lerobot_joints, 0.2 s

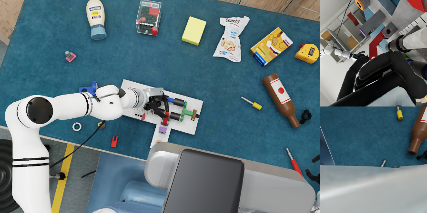R joints 0 -49 21 -116 -47 55 -16, 291 -476 141, 24 46 -85, 89 -46 0, 27, tips -31 79 135, -35 121 134, -30 80 72, -46 83 67, -64 89 60. L joints -79 -80 -15 -77 -97 20 94, 372 14 90, -37 -89 -27, 67 -5 -74, 16, tips 33 84 132, 38 117 130, 32 81 71, 49 85 65, 65 90 57. Camera 194 1 1125, 19 4 -98, 20 -98 0
{"right_j1.pos": -0.4, "right_j2.pos": -49.3, "right_j3.pos": 20.7, "right_j4.pos": -115.7, "right_j5.pos": -47.4, "right_j6.pos": 55.3, "right_j7.pos": -16.4, "right_grip.pos": 29, "right_thumb_x.pos": -30.8, "right_thumb_y.pos": 79.3, "right_thumb_z.pos": 134.9, "right_index_x.pos": -35.0, "right_index_y.pos": 121.4, "right_index_z.pos": 133.5, "right_middle_x.pos": -29.5, "right_middle_y.pos": 80.0, "right_middle_z.pos": 72.2, "right_ring_x.pos": -46.4, "right_ring_y.pos": 83.4, "right_ring_z.pos": 66.5, "right_little_x.pos": -63.7, "right_little_y.pos": 88.9, "right_little_z.pos": 60.0, "left_j1.pos": -79.5, "left_j2.pos": -80.3, "left_j3.pos": -15.1, "left_j4.pos": -77.3, "left_j5.pos": -97.4, "left_j6.pos": 20.2, "left_j7.pos": 94.2, "left_grip.pos": 17, "left_thumb_x.pos": 33.3, "left_thumb_y.pos": 83.6, "left_thumb_z.pos": 131.9, "left_index_x.pos": 38.3, "left_index_y.pos": 116.5, "left_index_z.pos": 130.1, "left_middle_x.pos": 32.0, "left_middle_y.pos": 80.5, "left_middle_z.pos": 71.3, "left_ring_x.pos": 49.2, "left_ring_y.pos": 85.4, "left_ring_z.pos": 65.3, "left_little_x.pos": 65.4, "left_little_y.pos": 90.0, "left_little_z.pos": 57.3}

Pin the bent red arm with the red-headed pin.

{"right_j1.pos": 1.7, "right_j2.pos": -63.1, "right_j3.pos": 20.5, "right_j4.pos": -117.0, "right_j5.pos": -30.9, "right_j6.pos": 72.9, "right_j7.pos": -27.0, "right_grip.pos": 26, "right_thumb_x.pos": -30.8, "right_thumb_y.pos": 79.3, "right_thumb_z.pos": 134.9, "right_index_x.pos": -35.0, "right_index_y.pos": 121.4, "right_index_z.pos": 133.5, "right_middle_x.pos": -29.5, "right_middle_y.pos": 80.0, "right_middle_z.pos": 72.2, "right_ring_x.pos": -46.4, "right_ring_y.pos": 83.4, "right_ring_z.pos": 66.5, "right_little_x.pos": -63.7, "right_little_y.pos": 88.9, "right_little_z.pos": 60.0, "left_j1.pos": -79.5, "left_j2.pos": -80.3, "left_j3.pos": -15.1, "left_j4.pos": -77.3, "left_j5.pos": -97.4, "left_j6.pos": 20.2, "left_j7.pos": 94.2, "left_grip.pos": 0, "left_thumb_x.pos": 33.3, "left_thumb_y.pos": 83.5, "left_thumb_z.pos": 131.9, "left_index_x.pos": 38.3, "left_index_y.pos": 116.3, "left_index_z.pos": 130.0, "left_middle_x.pos": 32.0, "left_middle_y.pos": 80.5, "left_middle_z.pos": 71.3, "left_ring_x.pos": 49.1, "left_ring_y.pos": 85.4, "left_ring_z.pos": 65.2, "left_little_x.pos": 65.4, "left_little_y.pos": 90.0, "left_little_z.pos": 57.3}
